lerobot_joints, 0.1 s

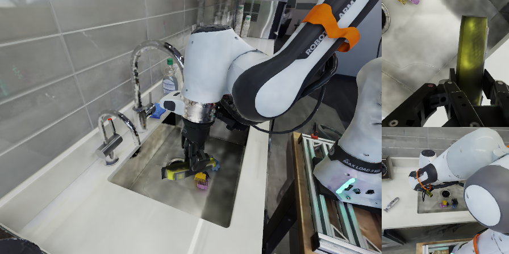R joints 17 6 10 -139 3 150 -18, 447 239 290, 4 7 -100, -67 74 3, 36. Camera 337 568 688, 26 -75 -60, -93 -37 5
{"j1.pos": 17.3, "j2.pos": 6.4, "j3.pos": 9.7, "j4.pos": -139.4, "j5.pos": 2.7, "j6.pos": 150.0, "j7.pos": -18.1, "grip.pos": 41}

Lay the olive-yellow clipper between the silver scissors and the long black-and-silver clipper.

{"j1.pos": 15.2, "j2.pos": -0.7, "j3.pos": 8.5, "j4.pos": -146.2, "j5.pos": 5.6, "j6.pos": 150.2, "j7.pos": -23.4, "grip.pos": 0}
